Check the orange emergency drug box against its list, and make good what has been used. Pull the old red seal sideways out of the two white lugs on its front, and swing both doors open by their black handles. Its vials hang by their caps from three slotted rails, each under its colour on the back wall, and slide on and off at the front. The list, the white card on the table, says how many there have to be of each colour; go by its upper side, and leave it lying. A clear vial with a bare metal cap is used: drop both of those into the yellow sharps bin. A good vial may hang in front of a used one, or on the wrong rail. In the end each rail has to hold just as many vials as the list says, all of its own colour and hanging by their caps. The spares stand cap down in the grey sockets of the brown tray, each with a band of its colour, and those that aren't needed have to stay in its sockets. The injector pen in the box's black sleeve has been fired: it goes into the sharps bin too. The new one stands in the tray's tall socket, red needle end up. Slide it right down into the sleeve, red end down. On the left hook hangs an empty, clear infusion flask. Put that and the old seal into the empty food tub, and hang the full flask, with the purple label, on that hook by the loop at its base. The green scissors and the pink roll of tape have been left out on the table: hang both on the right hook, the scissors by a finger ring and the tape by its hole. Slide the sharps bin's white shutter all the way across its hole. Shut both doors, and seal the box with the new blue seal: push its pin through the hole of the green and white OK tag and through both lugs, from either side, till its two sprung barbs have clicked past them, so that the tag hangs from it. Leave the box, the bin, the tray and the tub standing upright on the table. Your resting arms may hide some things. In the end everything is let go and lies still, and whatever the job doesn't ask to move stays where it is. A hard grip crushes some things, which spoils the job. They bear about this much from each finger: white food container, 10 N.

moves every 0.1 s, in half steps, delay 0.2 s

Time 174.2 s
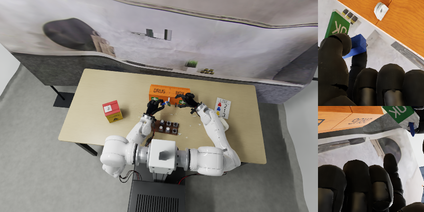C563 R543785408410543488523522405041e610768302 L517797410594520529475480595010e441783297

R596506478 L484526522518494542495
R573504485 L482524524520494542495
R547504489 L482522524520492542495
R520502494e518482498 L484524524520492542495
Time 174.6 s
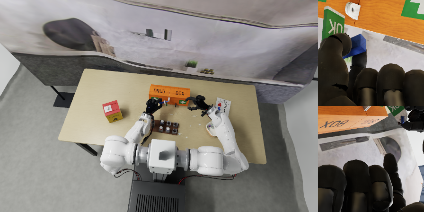C563 R560785403410543488523522405041e616763298 L514801414584540537479461590010e438782300

R508502499e514484503 L486524521520494542495
L482526524520494542495
L482526524520492542495
L491536533513494531495
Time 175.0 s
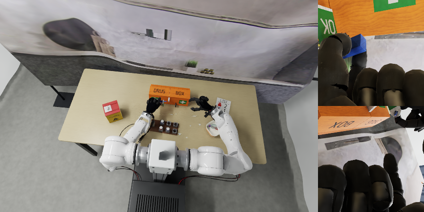C563 R565785402410543488523521405041e619760297 L510805420563558551491440579010e436782306

L502546542508498521495
L506536536505498512495
Re510488503 L506522521
Re510488503 L505512510
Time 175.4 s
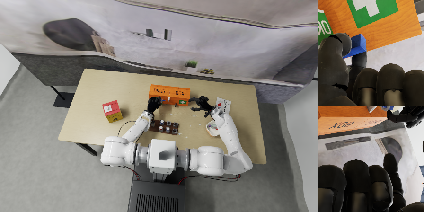C563 R565785402410543488523521405041e620760297 L508812427549564559502432573010e438782312

L500506504
hold
hold
hold
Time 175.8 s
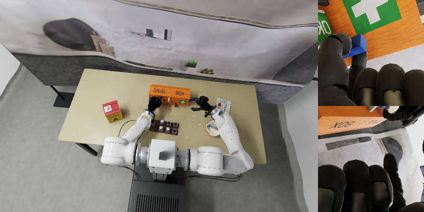C563 R566785402410543488522521405041e621758298 L509814429548564559502432573010e440782314

hold
hold
hold
hold
L506500497
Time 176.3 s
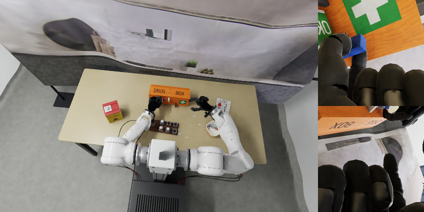C563 R565785402410543488522521405041e621758298 L509814429548565559502432573010e440782314

L512500497498498500495
L512500499
L514498499
L514500499502498500495
L510500499
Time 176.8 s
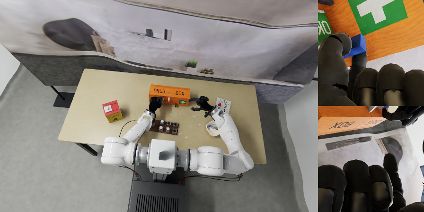C563 R566785402410543489522521405041e621758298 L511814428548565559501432574010e441782314

L512502497
L512500499
L510500499
L508500499
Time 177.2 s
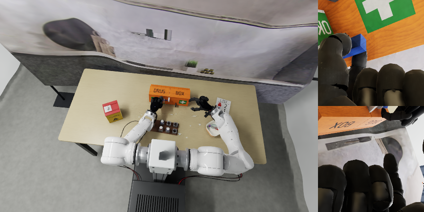C563 R566785402410543489522521405041e621758298 L513814428547564560501432573010e443782315

L512502499
L510502499
L510500499
L512500499
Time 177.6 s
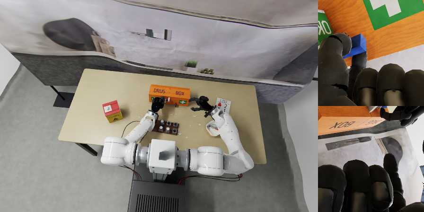C563 R566785402410543489522521405041e621758298 L515814428548564560501432573010e444782315

L512500499
L514500497
L516500496
L510500499
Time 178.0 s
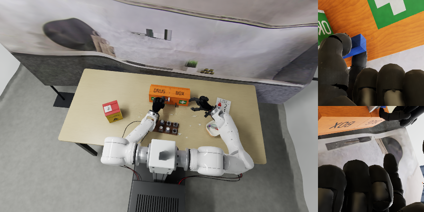C563 R566785402410543489522521405041e621758298 L517814428547564560500432573010e445783315

L514500499
L500500500
L500500500
L496500502
